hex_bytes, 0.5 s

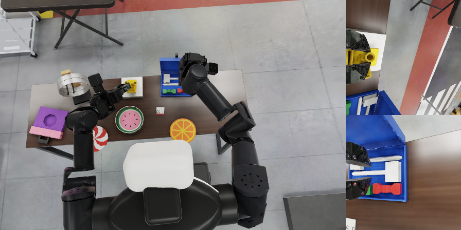R 22 1196 552, -22 97 8, -1 8 -100, 22. L -245 1178 527, 30 64 71, 90 -43 1, 19. Camera 1269, -1 95 30, 100 1 0

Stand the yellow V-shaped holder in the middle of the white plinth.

800800800800800800C0D80F7D181181D7F079AFFF
